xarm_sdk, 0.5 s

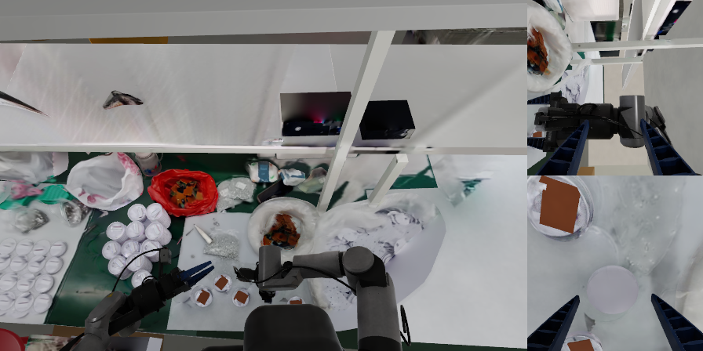R 296 -13 38, 1 1 -100, 98 -17 1, 82. L 313 175 274, 47 -88 0, 0 0 100, 57. Camera 72 7 1299, 47 0 -88, -3 -100 -1
right.set_servo_cartesian([295.9, -12.8, 38.1, 179.6, -0.5, 80.0])
right.set_gripper_position(689)
left.set_servo_cartesian([312.7, 175.0, 273.8, 90.1, -0.2, 28.2])
left.set_gripper_position(476)

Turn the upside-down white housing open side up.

right.set_servo_cartesian([292.9, -14.0, 32.3, 179.5, -0.4, 79.9])
right.set_gripper_position(690)
left.set_servo_cartesian([312.8, 175.0, 273.6, 90.3, -0.3, 28.2])
left.set_gripper_position(481)
